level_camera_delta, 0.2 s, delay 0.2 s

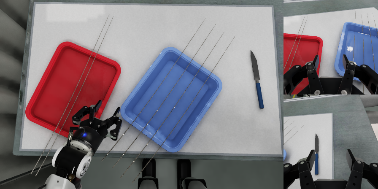R 509 636 92, -4 61 79, 100 9 -2, 67. L -108 697 67, 34 60 73, 93 -9 -36, 60. Camera 837, -1 99 15, 100 1 0

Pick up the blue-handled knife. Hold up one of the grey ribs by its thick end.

R492529508466492499485 L491512452472515515481
